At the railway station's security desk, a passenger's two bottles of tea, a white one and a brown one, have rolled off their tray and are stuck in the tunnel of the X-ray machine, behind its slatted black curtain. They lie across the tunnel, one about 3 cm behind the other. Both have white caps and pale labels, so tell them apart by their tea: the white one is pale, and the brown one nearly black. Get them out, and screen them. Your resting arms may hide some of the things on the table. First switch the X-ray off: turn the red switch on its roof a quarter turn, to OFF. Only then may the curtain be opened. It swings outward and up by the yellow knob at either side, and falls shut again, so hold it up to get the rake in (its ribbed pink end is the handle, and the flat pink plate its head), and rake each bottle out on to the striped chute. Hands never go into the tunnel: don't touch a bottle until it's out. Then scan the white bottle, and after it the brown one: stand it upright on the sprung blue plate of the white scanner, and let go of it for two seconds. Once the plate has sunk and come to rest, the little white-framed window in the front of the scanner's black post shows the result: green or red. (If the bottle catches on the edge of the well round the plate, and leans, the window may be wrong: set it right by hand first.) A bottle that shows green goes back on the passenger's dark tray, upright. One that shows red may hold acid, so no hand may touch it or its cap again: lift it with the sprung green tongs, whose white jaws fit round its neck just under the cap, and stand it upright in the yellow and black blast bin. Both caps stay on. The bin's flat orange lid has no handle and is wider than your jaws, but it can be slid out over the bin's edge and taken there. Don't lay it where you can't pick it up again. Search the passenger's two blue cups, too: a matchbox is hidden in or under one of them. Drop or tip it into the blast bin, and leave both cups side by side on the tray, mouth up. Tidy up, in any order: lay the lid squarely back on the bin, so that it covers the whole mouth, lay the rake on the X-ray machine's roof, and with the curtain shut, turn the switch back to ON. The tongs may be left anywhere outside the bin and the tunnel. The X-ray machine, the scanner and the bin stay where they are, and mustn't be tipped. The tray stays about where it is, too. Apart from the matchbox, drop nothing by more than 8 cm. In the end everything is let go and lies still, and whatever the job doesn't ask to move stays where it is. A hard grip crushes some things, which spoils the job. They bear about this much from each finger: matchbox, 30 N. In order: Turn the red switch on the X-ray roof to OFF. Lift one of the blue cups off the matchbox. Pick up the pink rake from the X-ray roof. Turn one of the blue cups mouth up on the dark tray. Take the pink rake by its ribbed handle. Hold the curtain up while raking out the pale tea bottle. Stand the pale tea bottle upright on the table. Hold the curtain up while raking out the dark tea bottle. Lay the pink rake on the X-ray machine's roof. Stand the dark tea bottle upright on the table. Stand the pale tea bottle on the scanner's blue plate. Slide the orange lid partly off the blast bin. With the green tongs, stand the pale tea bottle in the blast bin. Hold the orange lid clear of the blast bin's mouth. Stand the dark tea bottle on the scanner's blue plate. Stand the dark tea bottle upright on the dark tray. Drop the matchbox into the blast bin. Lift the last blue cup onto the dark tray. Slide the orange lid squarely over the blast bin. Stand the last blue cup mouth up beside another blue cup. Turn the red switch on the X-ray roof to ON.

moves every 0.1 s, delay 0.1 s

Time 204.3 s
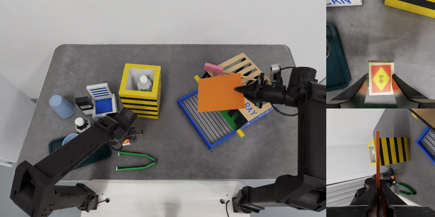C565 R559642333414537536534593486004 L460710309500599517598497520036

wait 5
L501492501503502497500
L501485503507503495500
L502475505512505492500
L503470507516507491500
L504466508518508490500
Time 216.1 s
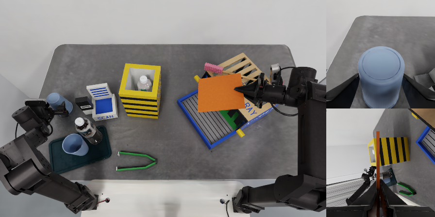C565 R559642333414537536534593486004 L378704353500550586600493504067

L502471499
L502485498
L501493499
L501498499
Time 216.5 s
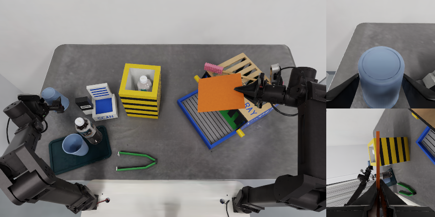C565 R559642333414537536534593486004 L379695353500550586600493504067

L500497500
L500497500
L500497500
L501497500
L501498500
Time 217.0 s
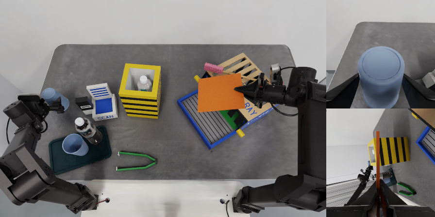C565 R559642333414537536534593486004 L379695353501551586600492504067

hold
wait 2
L499500498498497495500
L498501496495495490500
L497503493493493485500
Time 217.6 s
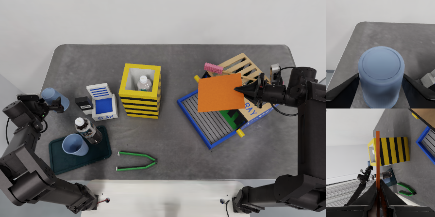C565 R559642333414537536534593486004 L379695353501551586599491504067

L498506492491492482500
R493502503500500501497 L499507491490490480500
R485504507501500503497 L499508492490490480500
R475505512502500504497 L499509492491490482500
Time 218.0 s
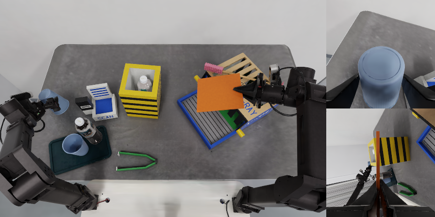C565 R557643334414536536533593486004 L378694350504559581594470518067

R470505516503501506497 L499509493491491484500
R471504517504502505497 L500508494493492487500
R472504519504502505497 L499507494493493489500
R470505520504502505497 L499507494493493489500
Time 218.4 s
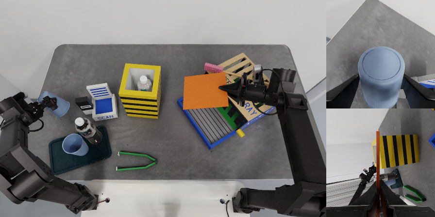C565 R546646338411529535527596488004 L378696348507565576584456531067

R468505520504502506497 L498507495493492489500
R479502516504503504497 L499507496494494492500
R479503517504503504497 L499507495494494492500
R474505518504503505497 L498507495493494491500
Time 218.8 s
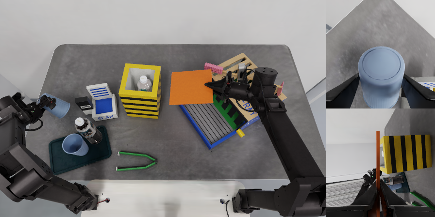C565 R535649342410522536520598491004 L378696346509569572576448540067

R467507520504502506497 L497508494492493489500
R478502516503503505497 L499508495494494492500
R479502517504503505497 L500508495494494492500
R474504518504503505497 L499507496494494491500
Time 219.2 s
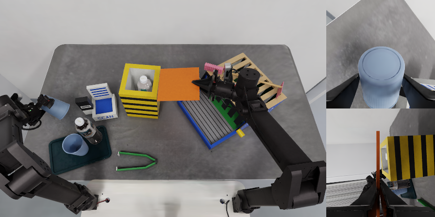C565 R525651346408516536515599493004 L378697345511572569568444548067

R468507520504503506497 L498508495493493489500
R479503515504503504497 L499507496494494492500
R480502516504504505497 L501507496494494492500
R474503519504503506497 L500507496493493490500
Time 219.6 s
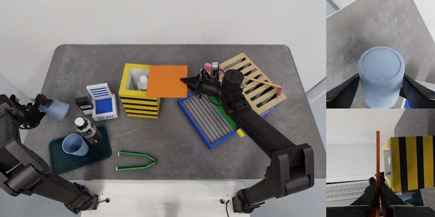C565 R514655351408509537508600496004 L378698344514575565556440557067

R467505520505503507497 L500508495492492489500
R470507517505503506497 L500510493491491486500
R475510517505504505497 L500510493489489485500
R483512513503504503497 L500511493488488483500
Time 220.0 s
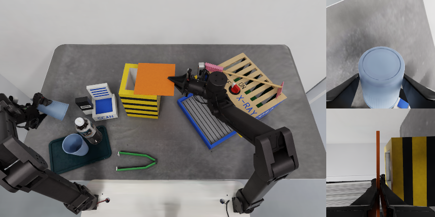C565 R502659356407502537502600499004 L377699343518578560542438567067

R488513509502503502497 L501511492488488483500
R494509507503503502497 L501512492488487483500
R496508507503503501497 L501511492488487483500
R499504506502503501497 L501511493488487483500
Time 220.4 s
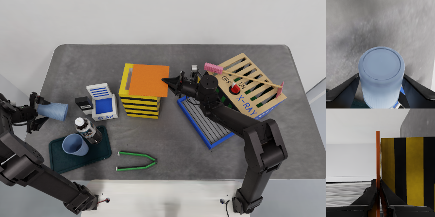C565 R497665357407500537500600500004 L377701341524581554518442579067

R500501505501503501497 L502511492488487482500
R501500504501503501517 L503512493487487482500
R501500504501503500517 L503512493487487483500
R501501504501503500513 L503512493486487484500
